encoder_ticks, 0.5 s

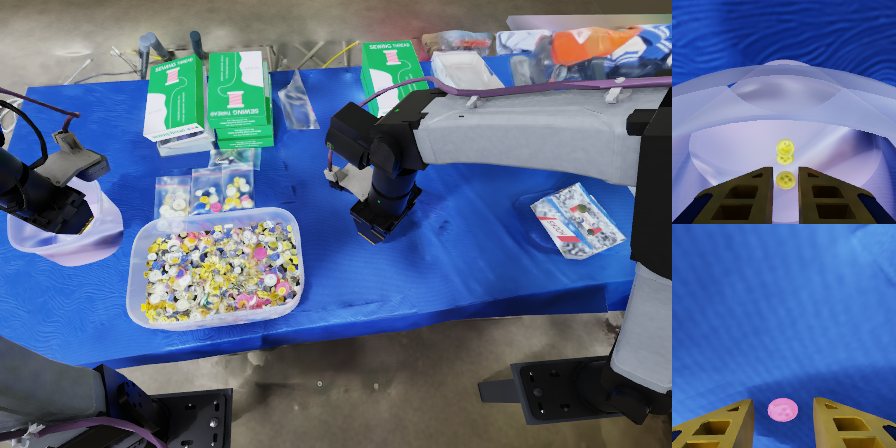R joints 45 122 86 -55 0 0, 275 -35 12, -1 -2 -100, 70 -71 1, 26. L joints 27 105 68 -51 4 56, 299 449 41, 7 -5 -100, -49 -87 1, 8. Camera 16 84 552, 44 -7 -89, -8 -100 4
2560,3434,3026,1421,2050,2050,26,2357,3244,2825,1468,2099,2690,8

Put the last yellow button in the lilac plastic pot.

2558,3432,3019,1427,2045,2048,25,2357,3233,2823,1468,2100,2693,2
